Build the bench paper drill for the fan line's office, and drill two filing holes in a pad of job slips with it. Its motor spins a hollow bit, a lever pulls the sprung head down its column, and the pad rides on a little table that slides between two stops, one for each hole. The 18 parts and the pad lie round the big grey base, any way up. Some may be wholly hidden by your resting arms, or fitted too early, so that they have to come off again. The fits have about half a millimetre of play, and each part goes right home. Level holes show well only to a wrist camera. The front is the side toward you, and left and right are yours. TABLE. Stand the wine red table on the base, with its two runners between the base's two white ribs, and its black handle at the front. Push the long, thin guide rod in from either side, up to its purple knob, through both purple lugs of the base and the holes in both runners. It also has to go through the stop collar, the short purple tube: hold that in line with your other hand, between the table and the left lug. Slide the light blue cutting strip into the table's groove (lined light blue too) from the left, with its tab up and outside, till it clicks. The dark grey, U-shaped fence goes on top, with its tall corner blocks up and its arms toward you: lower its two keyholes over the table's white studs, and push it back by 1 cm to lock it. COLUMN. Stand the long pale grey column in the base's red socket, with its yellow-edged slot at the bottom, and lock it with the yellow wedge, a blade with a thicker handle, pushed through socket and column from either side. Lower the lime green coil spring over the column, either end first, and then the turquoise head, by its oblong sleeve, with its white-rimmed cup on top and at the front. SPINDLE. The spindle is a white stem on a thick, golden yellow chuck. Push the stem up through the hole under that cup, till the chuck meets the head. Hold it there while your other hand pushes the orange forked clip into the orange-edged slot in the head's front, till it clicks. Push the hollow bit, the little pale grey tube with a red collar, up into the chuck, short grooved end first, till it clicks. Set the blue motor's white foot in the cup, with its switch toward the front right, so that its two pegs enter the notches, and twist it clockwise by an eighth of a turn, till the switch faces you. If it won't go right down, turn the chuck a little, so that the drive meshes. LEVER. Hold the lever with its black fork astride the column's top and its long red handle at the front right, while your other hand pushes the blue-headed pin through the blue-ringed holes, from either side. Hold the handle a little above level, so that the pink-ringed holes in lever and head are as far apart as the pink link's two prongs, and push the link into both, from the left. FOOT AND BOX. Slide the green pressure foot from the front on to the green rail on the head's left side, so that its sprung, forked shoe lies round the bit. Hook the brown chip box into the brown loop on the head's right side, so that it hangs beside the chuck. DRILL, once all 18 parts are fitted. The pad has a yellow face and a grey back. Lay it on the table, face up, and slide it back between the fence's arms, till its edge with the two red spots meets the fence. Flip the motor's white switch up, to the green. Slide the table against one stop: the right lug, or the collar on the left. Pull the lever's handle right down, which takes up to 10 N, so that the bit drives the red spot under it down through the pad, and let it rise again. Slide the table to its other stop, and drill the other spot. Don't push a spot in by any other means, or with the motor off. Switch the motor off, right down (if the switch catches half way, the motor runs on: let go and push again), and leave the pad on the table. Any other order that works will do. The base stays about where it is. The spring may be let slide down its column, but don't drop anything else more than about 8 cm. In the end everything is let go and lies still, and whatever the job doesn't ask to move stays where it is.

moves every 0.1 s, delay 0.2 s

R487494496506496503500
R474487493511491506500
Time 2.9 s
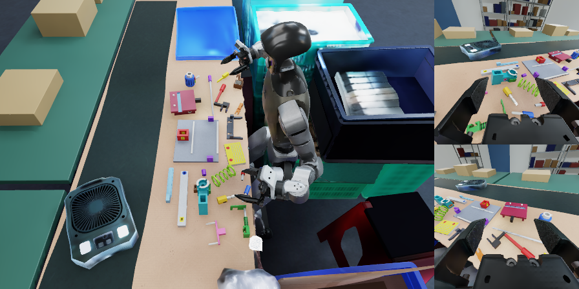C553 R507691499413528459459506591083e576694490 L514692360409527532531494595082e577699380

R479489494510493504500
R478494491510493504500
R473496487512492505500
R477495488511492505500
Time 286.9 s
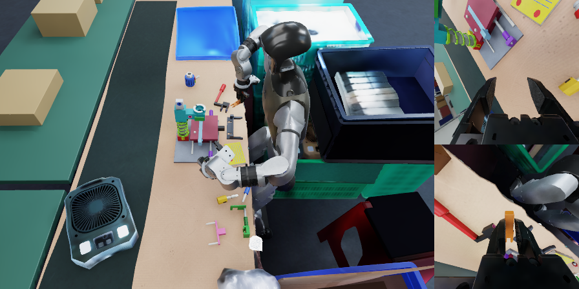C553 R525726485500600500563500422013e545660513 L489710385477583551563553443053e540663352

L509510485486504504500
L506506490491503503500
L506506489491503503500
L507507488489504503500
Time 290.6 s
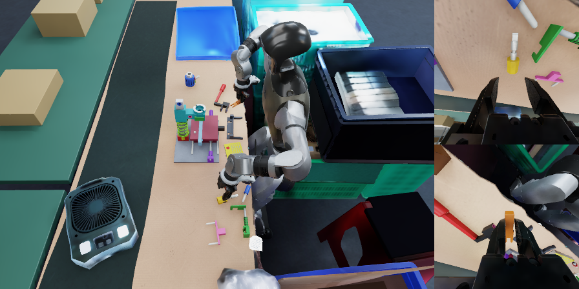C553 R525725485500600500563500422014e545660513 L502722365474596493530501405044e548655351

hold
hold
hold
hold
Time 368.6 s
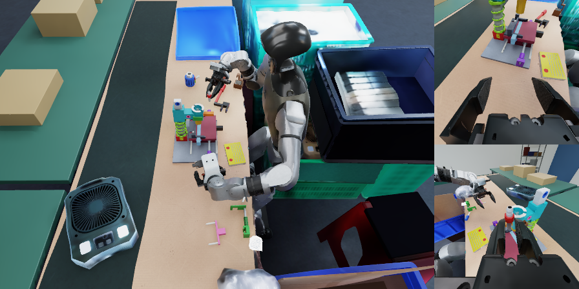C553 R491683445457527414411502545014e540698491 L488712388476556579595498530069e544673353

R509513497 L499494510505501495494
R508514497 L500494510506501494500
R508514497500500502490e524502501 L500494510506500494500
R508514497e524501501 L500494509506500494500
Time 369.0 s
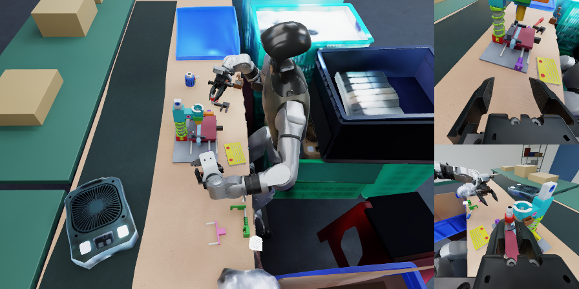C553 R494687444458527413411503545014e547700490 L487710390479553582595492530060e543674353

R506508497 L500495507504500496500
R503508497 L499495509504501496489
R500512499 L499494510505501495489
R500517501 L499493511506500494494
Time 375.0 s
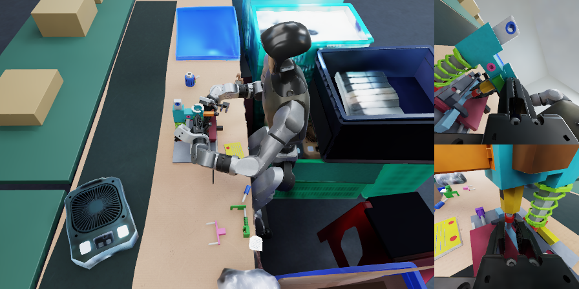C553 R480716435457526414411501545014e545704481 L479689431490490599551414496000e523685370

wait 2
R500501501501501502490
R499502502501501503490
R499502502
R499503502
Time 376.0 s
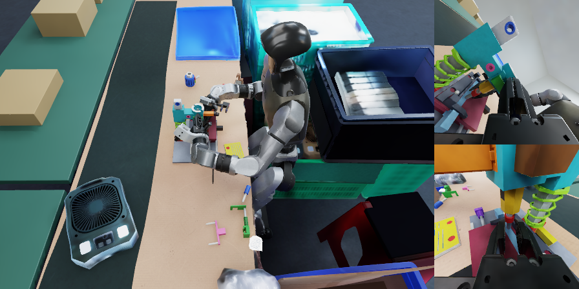C553 R479715436456525414411499545014e545704481 L479688432491490599551414496000e523685370

hold
hold
hold
hold
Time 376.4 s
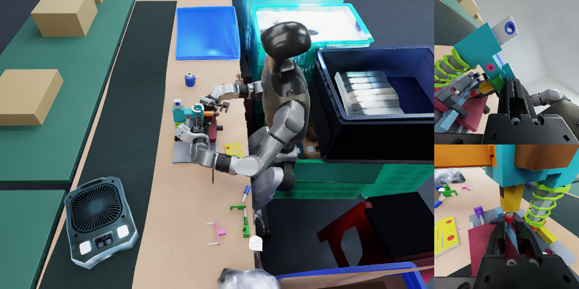C553 R479716436456525414411499546015e546704481 L479688432491489599551414495000e523685370

hold
L500502500
L500504500
L500506500
R500499500 L499508500
L499510500
L500510500
R500497500 L500510500
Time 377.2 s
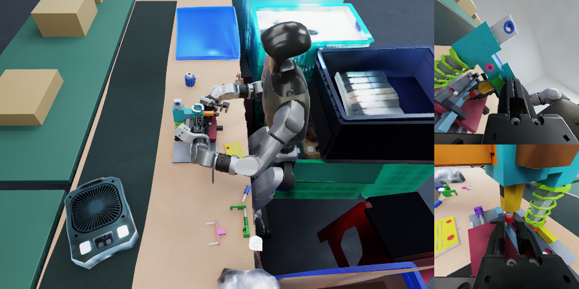C553 R479716436456526414411499546015e546704481 L479688432492487599551414493000e523685371

R500495500 L500509500
R500495500 L499506500
R499495501 L499506500
R499495501 L499506500
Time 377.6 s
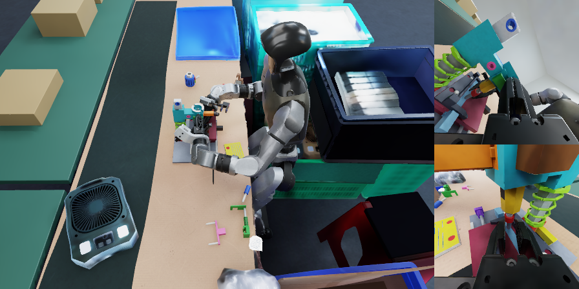C553 R479715436456526414411499546015e546704481 L479689432492488599551414494000e523685371

R499495501 L499506500
R499495501 L499505500
R499496500 L500504500
R499497500 L500503500
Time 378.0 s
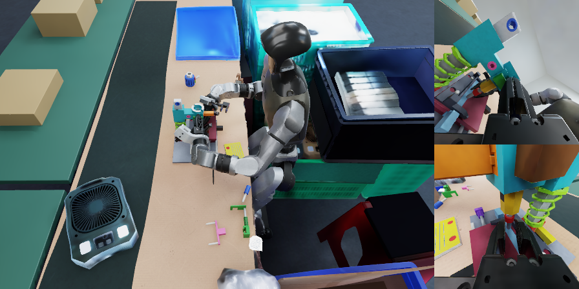C553 R479715436456526414411499546015e546704481 L479690432491488599551414494000e523685371

R499497500
R499497500
R499497500
R500498500
R500498500
R500498499
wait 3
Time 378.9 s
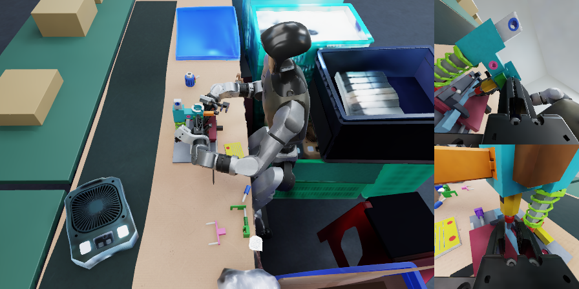C553 R479714436455527415411498546015e545704481 L479690432491488599551414494000e523685371

R500495499
R501492500499498500490
R500490499
R499490499498499501490
R499491499498499503490
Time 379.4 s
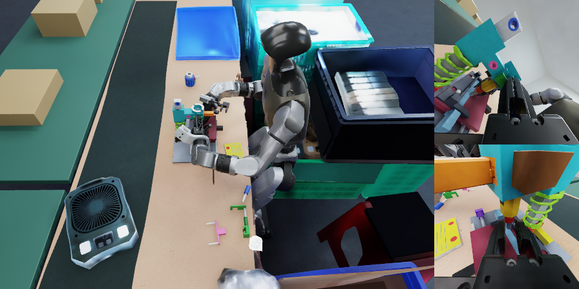C553 R479713436456527414411500545015e545704481 L479690432491488599551414494000e523685371

R498491498498499504490
R498491498499499504490
R498492498499500503490
R498492498499500503490
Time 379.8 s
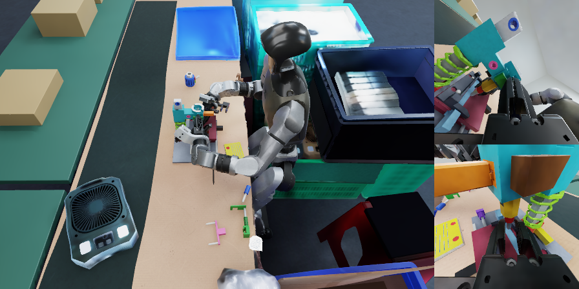C553 R480713436457527414411501545015e545703482 L479690432491488599551414494000e523685371

R498492498499499503490
R499494499
R500497499
R499498499
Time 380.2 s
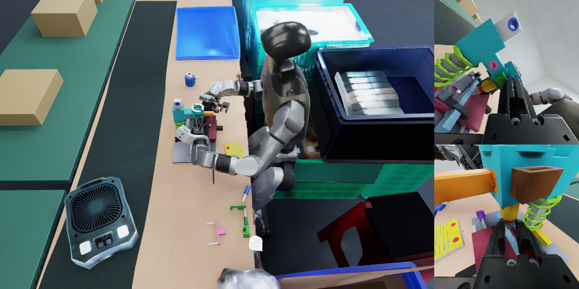C553 R479712436457526414411499545015e545703482 L479690432491488599551414494000e523685371

R499498499
R499498499
R500498499
R500498499
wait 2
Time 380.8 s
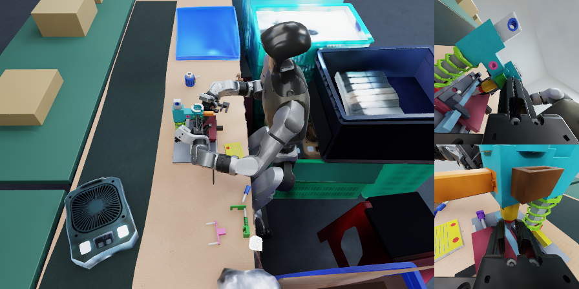C553 R479712436457526414411499545015e544703482 L479690432491488599552414494000e523685371

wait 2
R500499499499500501514
R500499499499500501510
R501505500500500499507
R502514501501500496500
R502517501501500495500
R503518501502501494500
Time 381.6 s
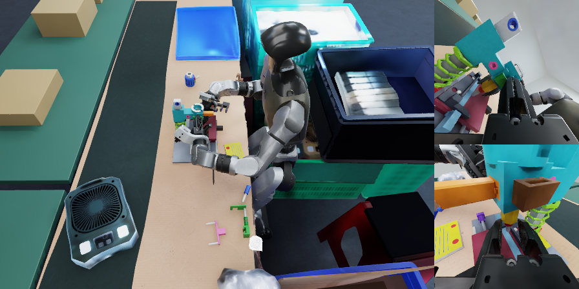C553 R479710436457523413410497543025e544703482 L479690432491488599552414494000e523685371

R503517502502501494500
R503516502502501494500
R503515502502501494500
R504515502502501494500
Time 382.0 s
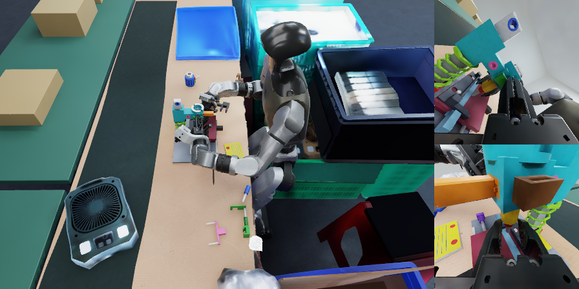C553 R479711435457522412410497543025e544703481 L479690432491488599551414494000e523685371

R504515502502501494500
R503514503503501495500 L500496500
R502511504503501496475 L500496500
R501508503502501497475 L500496500
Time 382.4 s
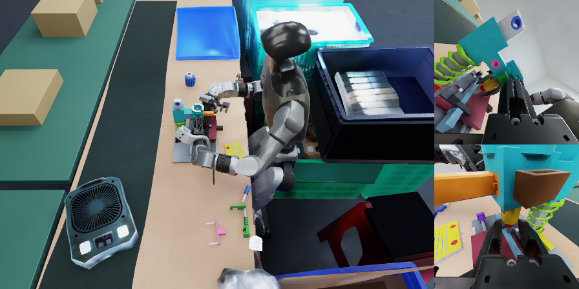C553 R479712435458523412410499543025e544704481 L479691432491490599551414496000e523686371

R502505502501500498486 L500496500
R501505502501500498486 L500497500
R501504502501500498486 L500497500
R501501502 L500497500
R501498502 L500497500
R501494502 L500498500
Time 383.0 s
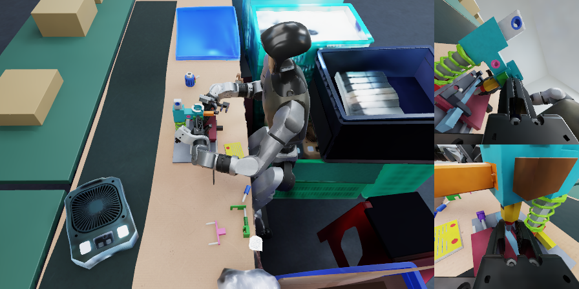C553 R479713435458524413410500544015e544704481 L479691432491490599551414496000e523686371

R501491502 L500498500
R500491501
R500492500
R499493500499500503490 L499498499
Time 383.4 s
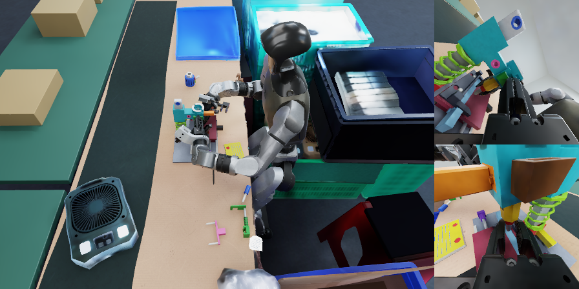C553 R480713435458527413410503544015e544703481 L479691432491490599550414496000e523686371

R499493500499500504490 L499498499
R499493500499500504490
R499492500499500503490
R499493500
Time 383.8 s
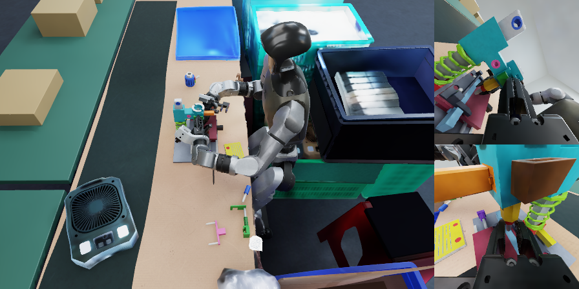C553 R480713436458527414410502544015e544703482 L479691432491490599550414496000e523686371

R499493499
R499494499
R498494499
R499495499
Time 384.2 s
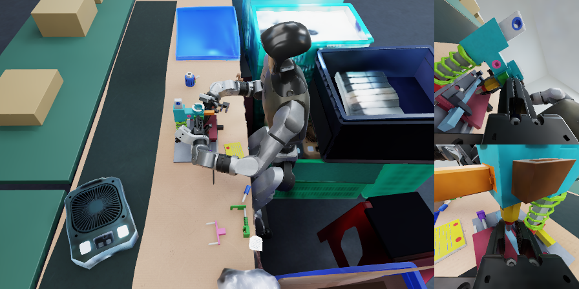C553 R480712436458527414411502545015e545703482 L479691432491490599550414496000e523685371

R499495499
R499496498
R499497498
R499497498
R500497498
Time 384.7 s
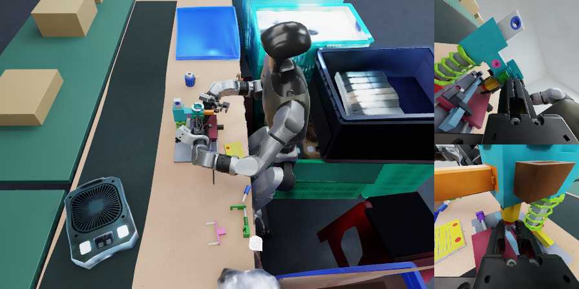C553 R480712436458527414410502545014e545703482 L479691432491490599550414496000e523685371

R500498498
R499498499
R499498499
R499498499
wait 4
R500503500
R500507500
R500507499
R501506500
R501507500501500498514
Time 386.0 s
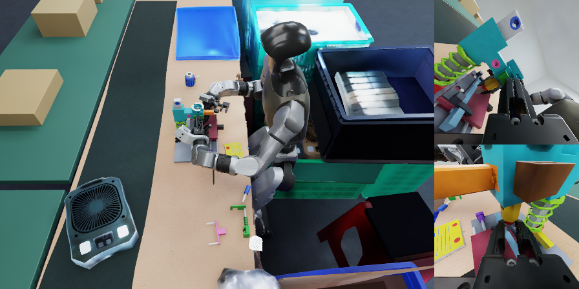C553 R480712436458525413410499544014e544703482 L479691432491489599551414495000e523685371

R501507501501500497514
R502507501501501497511
R502512502502502495500
R503513503503502494500
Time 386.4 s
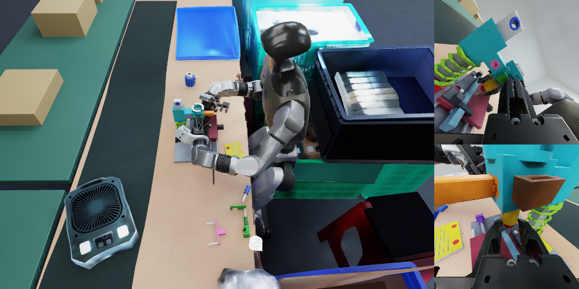C553 R479710435458522412410497543027e544703481 L479691432491489599551414495000e523685371

R503512503503501495500
R502509503502500497500
R502504505 L500497499
R503502506 L500494498
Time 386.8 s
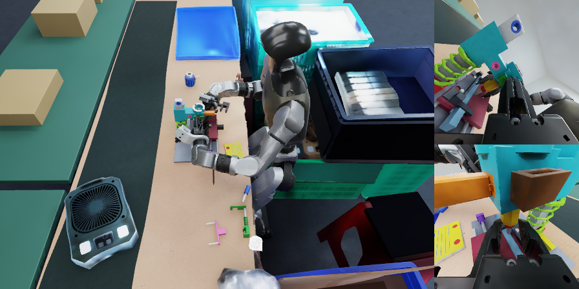C553 R480712435458524413410501544027e545704481 L479691432491490599551414496000e523685371

R503500507 L501491497
R503498507 L501490496
R502497507 L501491496
R502497506 L500492497
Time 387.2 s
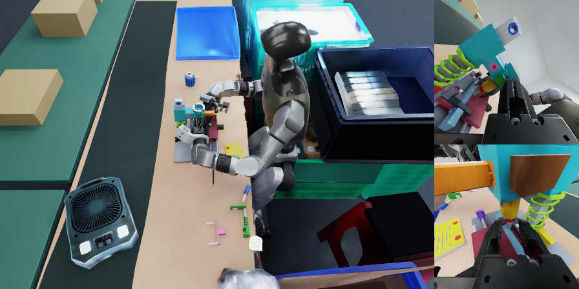C553 R480713437458526413410501544027e545703482 L479689431491490599551414496000e523685370

R502497506 L500492497
R503496505 L500493497
R502496503 L500495498
R501496503 L499497499
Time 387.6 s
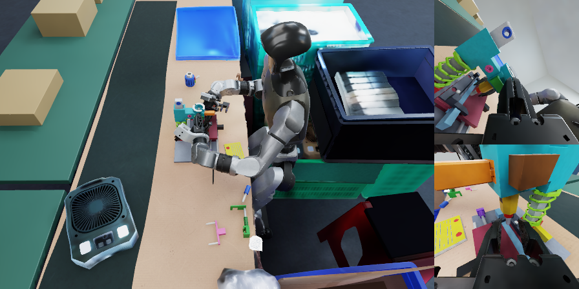C553 R481713439458527413410500544027e546703483 L479687430491490599551414496000e523684369

R502497505 L499498499
R503497506
R503497506
R502496505
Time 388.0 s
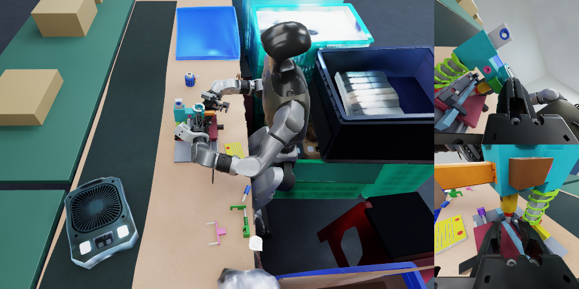C553 R482713440458527413410500544027e547703484 L479686430491490599551414496000e523683369

R502496506
R502496506
R503496506
R503496505
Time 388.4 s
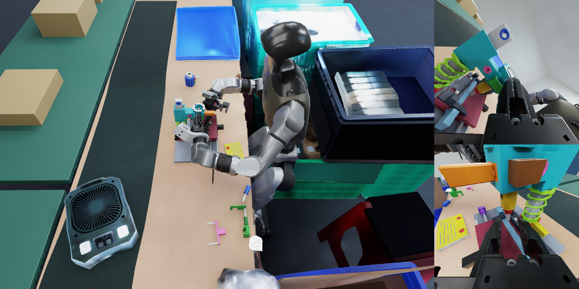C553 R483713442458527413410500544027e548703484 L479686430491490599551414496000e523683369

R502496504
R501497502
R500497502
R500498501
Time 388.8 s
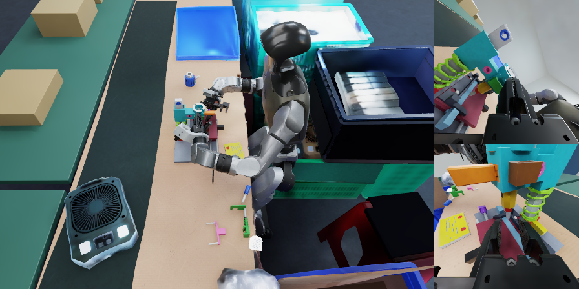C553 R483712443458526413410500544027e548703485 L479686430491490599551414496000e523683369

R500498501
hold
hold
hold
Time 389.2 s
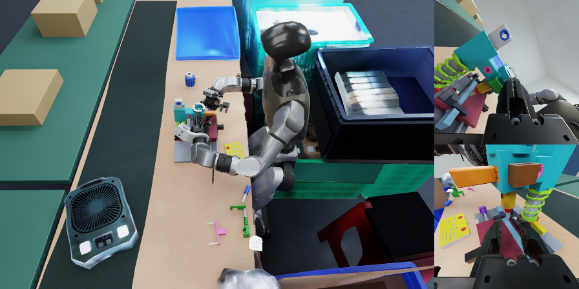C553 R483712443458526413410500544027e548703485 L479686430491490599551414496000e523683369

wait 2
L499496496499498501500
L498492492498497502500
L499488490498497502500
L500489490498497502500
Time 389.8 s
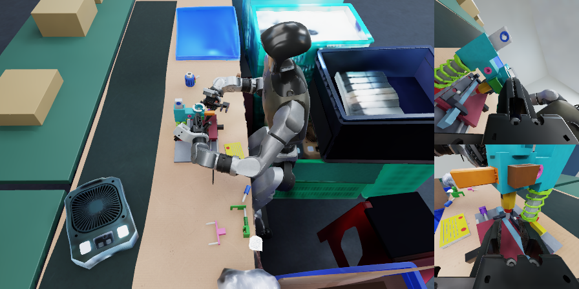C553 R483712443458525413410500544027e548703485 L478685429489490599551414497000e524683368

L499488490499497502500
L499488490498497502500
L500492494
L500495492498498502500e503503499
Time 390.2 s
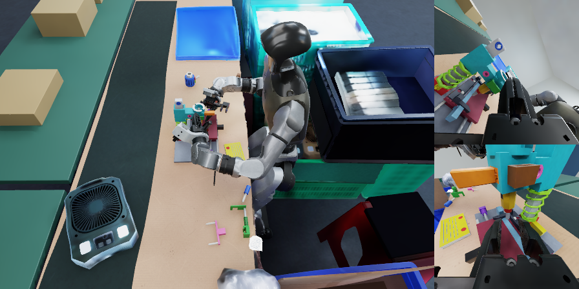C553 R483712443458525413410500544027e548703485 L477680424485493599554416502000e525681365

L499497489497496503500e505504498
L497499484495494504500
L497500484494494504500
L497500484494495504500
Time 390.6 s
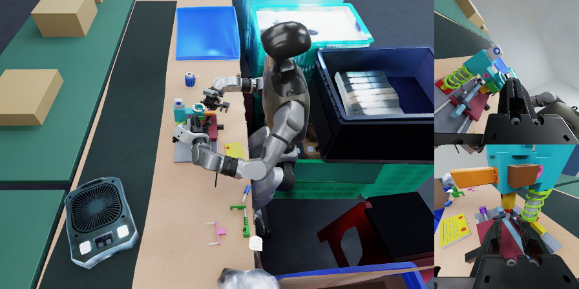C553 R483712443458525413410500544027e548703485 L477678420481494598556417506000e527680364

L497501487495496503500
L498502487494495503500
L499504485494495504500
L499504483493495504500
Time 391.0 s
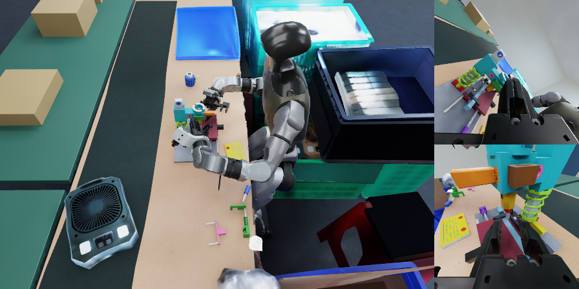C553 R483712443458525413410500544027e548703485 L476677415476499597558420514000e529678361

L499503484493495505500
L499503483493495504500e508500495
L499503488495496503500e505502498
L499503488495496503514
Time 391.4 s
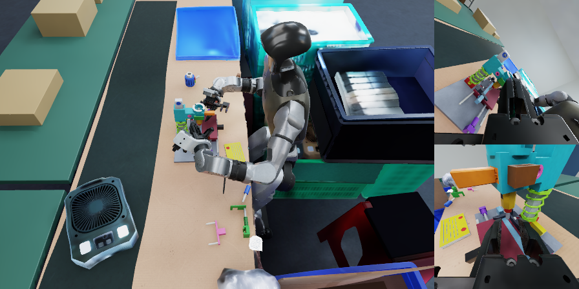C553 R483712443458525413410500544027e548703485 L476678409470505595561424523000e532677359

L501505487493496503507
L501506483492496504500
L501504483492496505500
L501505483492496505500
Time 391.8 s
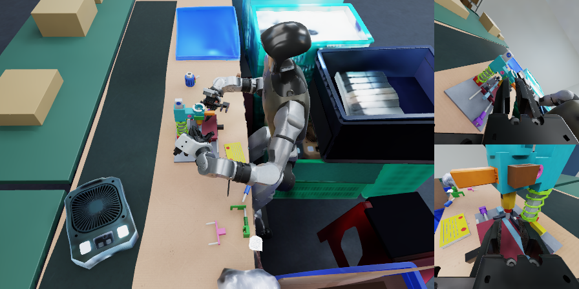C553 R483712443458525413410500544027e548703485 L476678405465509593562428530005e534676357

L502505483491496504500
L502505482491496504500
L503505482491497504500
L503505482490497505500
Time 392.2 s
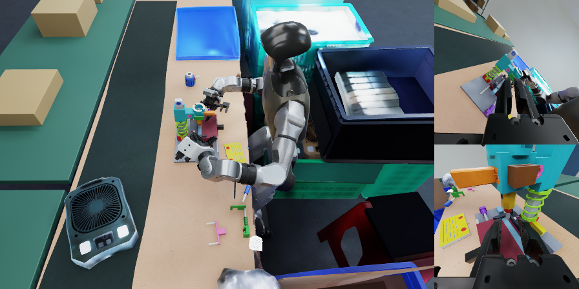C553 R483712443458525413410500544027e548703485 L477679399461516591564434539005e538674355

L502505483491497505500
L503505484491497504505
L504505483490498504505
L505505482489498504500
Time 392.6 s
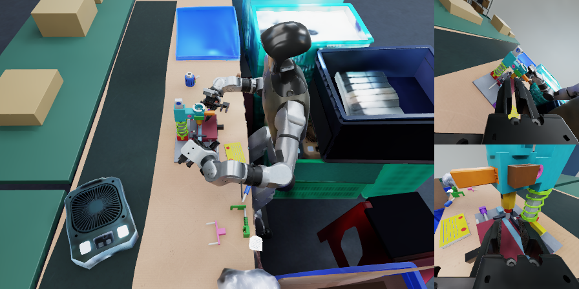C553 R483712443458525413410500544027e548703485 L478680393458522588566441547006e541671353

L504505482489498504500
L504505484491498504500
L505505484490499504500
L506505484490499504500
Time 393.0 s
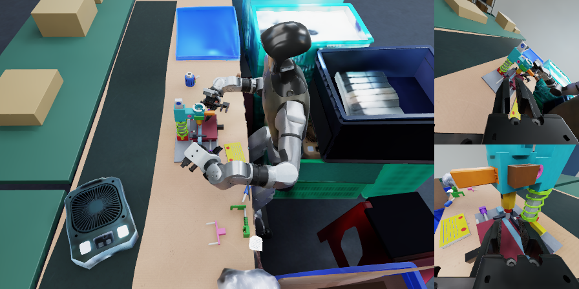C553 R483712443458525413410500544027e548703485 L480681388455529585567449553008e545668352

L506504483488499504500
L506504483489499504500
L504503485490499503500
L505503485490500503506
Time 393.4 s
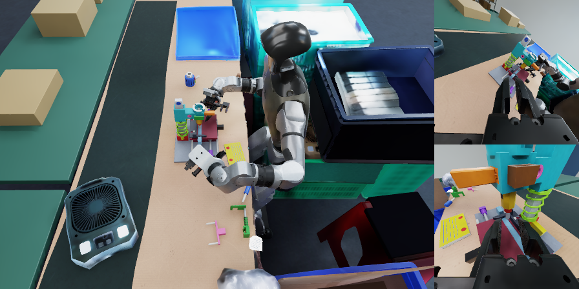C553 R483712443458525413410500544027e548703485 L482682383454537581569457559008e548666351

L507504484489501503506
L508506483488501503500
L505503487490500503500
L505502487490501503500
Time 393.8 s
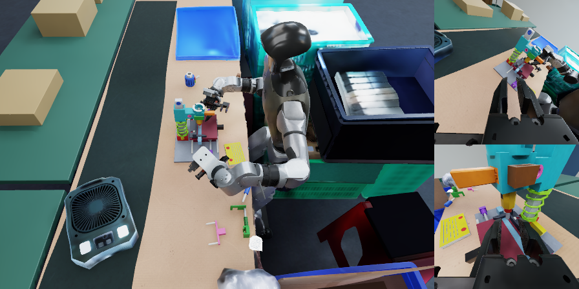C553 R483712443458525413410500544027e548703485 L485683378454544577570465562014e551663350

L507503485489501503500
L508504484488501502500
L508504484488502503500
L508502485487503503500e506500500
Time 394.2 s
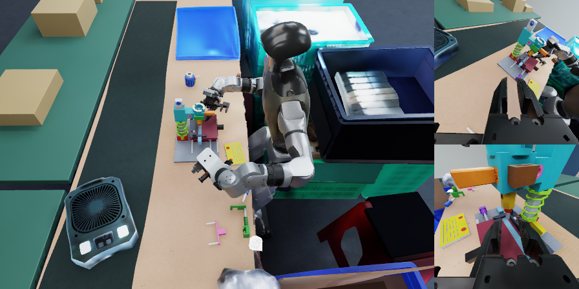C553 R483712443458525413410500544027e548703485 L488685374454550573572473564014e553662350

L509504484486503502500
L508505486488502501500
L509506485489502501507
L510505485488503501507
